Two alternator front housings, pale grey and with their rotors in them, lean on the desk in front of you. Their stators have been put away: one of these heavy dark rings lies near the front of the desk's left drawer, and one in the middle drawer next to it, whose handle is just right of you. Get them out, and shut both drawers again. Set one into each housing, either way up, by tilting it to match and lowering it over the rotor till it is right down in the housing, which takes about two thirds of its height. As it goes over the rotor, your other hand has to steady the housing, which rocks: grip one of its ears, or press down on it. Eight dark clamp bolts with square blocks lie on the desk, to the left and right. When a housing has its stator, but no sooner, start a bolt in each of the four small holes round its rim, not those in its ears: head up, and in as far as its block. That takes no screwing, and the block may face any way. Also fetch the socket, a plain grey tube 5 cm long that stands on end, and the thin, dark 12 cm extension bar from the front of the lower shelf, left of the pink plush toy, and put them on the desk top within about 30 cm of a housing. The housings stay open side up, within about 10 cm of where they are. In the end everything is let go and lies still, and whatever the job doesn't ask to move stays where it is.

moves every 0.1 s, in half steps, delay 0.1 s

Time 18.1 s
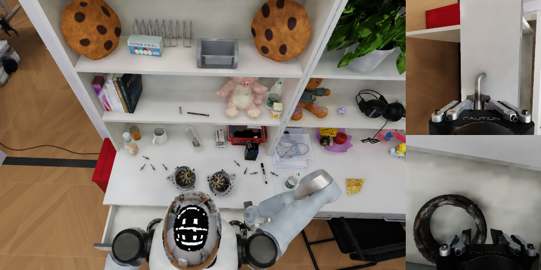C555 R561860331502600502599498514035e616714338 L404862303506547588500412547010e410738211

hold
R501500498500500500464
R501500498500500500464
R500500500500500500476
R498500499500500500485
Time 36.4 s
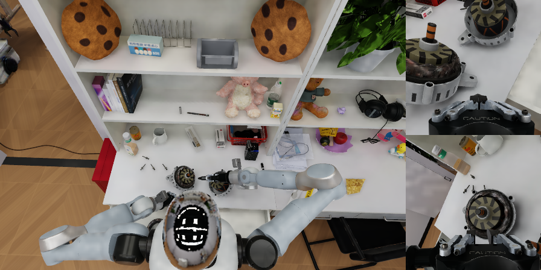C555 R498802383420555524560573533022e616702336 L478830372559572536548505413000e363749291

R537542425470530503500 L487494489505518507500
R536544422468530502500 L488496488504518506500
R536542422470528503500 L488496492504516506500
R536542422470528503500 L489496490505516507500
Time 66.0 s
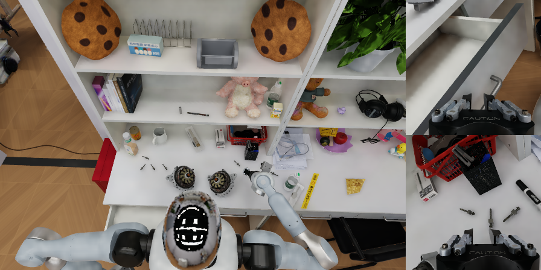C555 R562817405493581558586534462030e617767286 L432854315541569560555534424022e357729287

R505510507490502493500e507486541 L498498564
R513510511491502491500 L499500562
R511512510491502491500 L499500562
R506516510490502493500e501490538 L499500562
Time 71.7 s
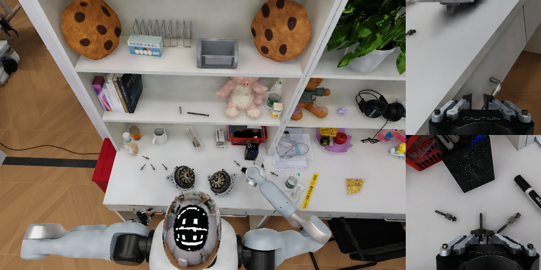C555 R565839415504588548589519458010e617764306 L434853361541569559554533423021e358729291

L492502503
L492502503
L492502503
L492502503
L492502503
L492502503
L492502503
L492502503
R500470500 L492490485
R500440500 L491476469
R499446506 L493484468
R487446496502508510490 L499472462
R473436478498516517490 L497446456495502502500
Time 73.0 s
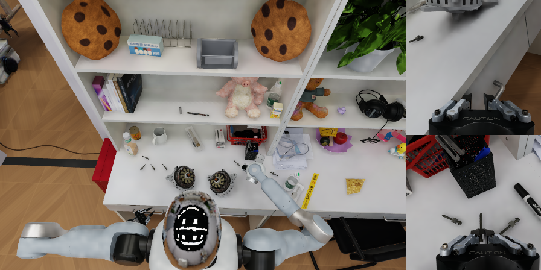C555 R565831414503588547588520456010e618762306 L433847360541567562555536425022e357724292

R469426478499518520490 L496430471495496497500
R461436474498520521490 L501432485494492495500
R462442473498522521490 L501454507495484493500
R460442472498520521490 L500474527496478489500
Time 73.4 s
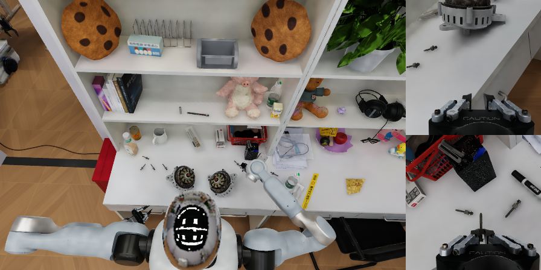C555 R558818409497590544576531443010e619760305 L432833360538567564561533428022e356711293

R462442473497520521490e512480499 L498492535497478487500
R462442473498520521490e514476503 L498498537499476488500
R464442473499520520490 L496500540498476490500
R461444470497520521490 L499502538496476489500
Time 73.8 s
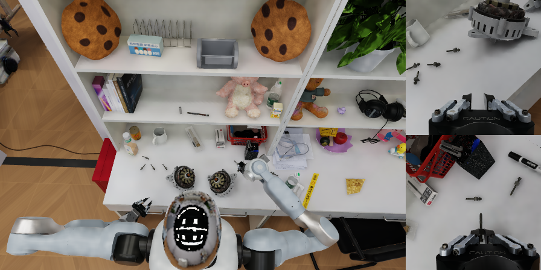C555 R550807404489590543561540431010e621758304 L431828371531563571576528441022e356714292

R456450467497522525490 L498502541497476487500
R451454467498526526490e512482493 L500504540497476487500
R451466463496526527490e512484488 L495502542499476488500
R454476462497524525490 L497502543499476488500
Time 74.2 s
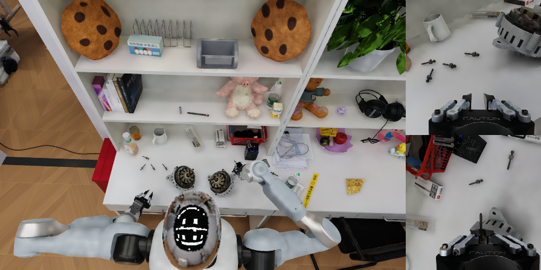C555 R541797398480588543538547420010e621757303 L430826382523561576588520458022e357722292

R451490460496526527490 L495504542498474490500
R449498459496526527490 L497504543499474488500
R449510459495526529490 L497504543497476487500
R449516459497526530490e461570443 L496506545496476489500e513560495
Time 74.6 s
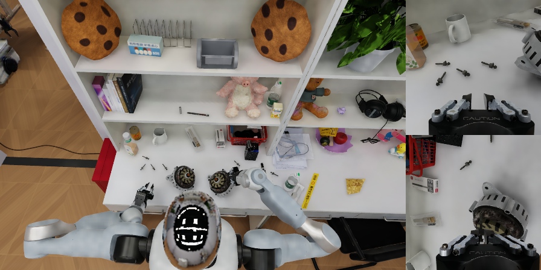C555 R532795391472585544512549414010e620761297 L429825393512559580597512477022e358732293

R450526457495526529490e444586428 L497502547499476488500e518566495
R446530456494526530490 L496504545499474488500
R450534457495528529490 L494508544498474490500
R452536457493526528490e415572400 L499506544499476488500
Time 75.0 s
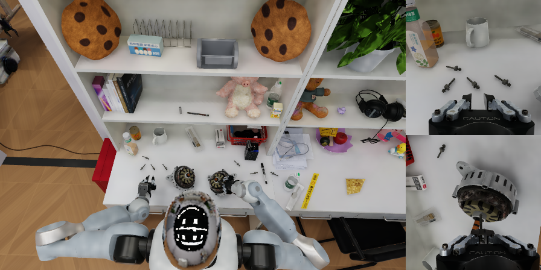C555 R523800384464580548484546413010e610775284 L427823404501558582600503496022e362745294

R470522470496514518490e423560426 L497510523499488493500
R476516477497514516490 L497522514499494497500
R478516482497518514490 L497534512496494498500
R472520475495516515490e418534426 L498534513497494496500
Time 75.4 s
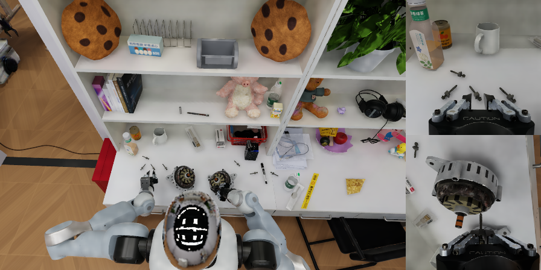C555 R517804379459576551467540415010e597785269 L427823411496557582600498507022e366753296

R478516480497510512490e416530434 L496528507496496498500
R493516488498508508490 L497530501
R506516496 L498530499
R508518497499504502490e451510465 L500532496
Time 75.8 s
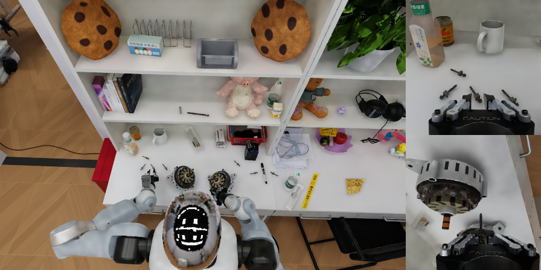C555 R513808376458574553459536416010e584790258 L426826414494557582599496510022e368757297

R507516499e438512463 L501530494
R506516496 L502530492
R510516498499504502490 L502528492e508514493
R509516500e468502475 L502530492e508514493
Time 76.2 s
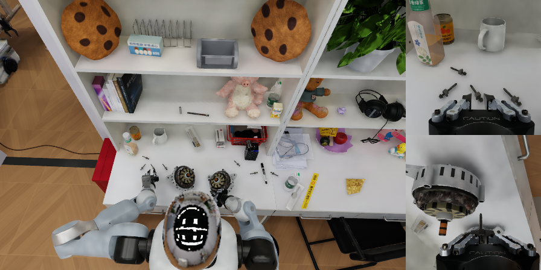C555 R514811375457573553457536417010e576791253 L426828416494557582599496510022e369759297

R505512498e467504481 L500526491
R504504500 L501520489
R504502500 L503518488
R504502500 L503518488
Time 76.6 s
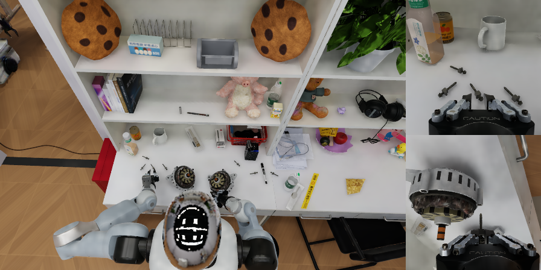C555 R515812375457573553456535417010e572791250 L426829416494557582599496510022e370760297

R504502502 L502518487
R504500502 L502518487
L500514491
L500508496
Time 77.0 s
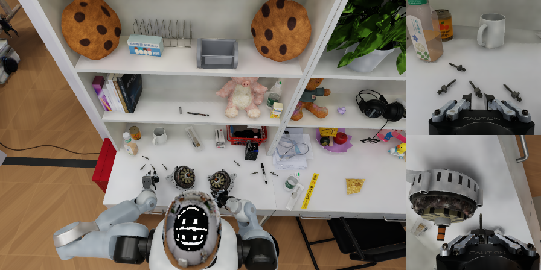C555 R515813375457573553456535417010e572791250 L426831415494558581599496510022e370760296

L499504497
hold
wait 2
R504504500 L498502504500498500509
R508510502 L499506506500498500509
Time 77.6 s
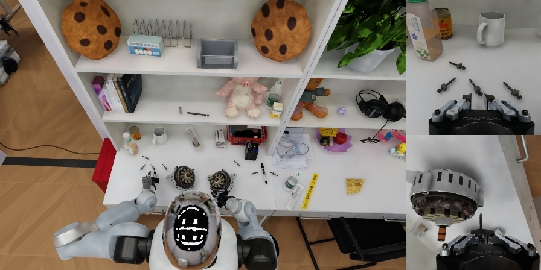C555 R515813375458573554456535417010e572791250 L426832415494558581599496510023e370761296

R506514501 L501504507500500500506
R506514501 L502504510
R506514501 L500506513
R507514499e491498491 L502506514
